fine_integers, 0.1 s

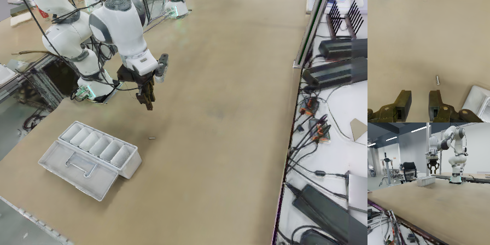R 470 -143 190, -2 0 -100, 32 -95 -1, 25. Camera 892 -576 728, -36 54 -76, 90 42 -13
46992,-14253,19012,-30967,-5051,359,2527

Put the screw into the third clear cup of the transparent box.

46442,-16234,14407,-30812,-6240,217,2505
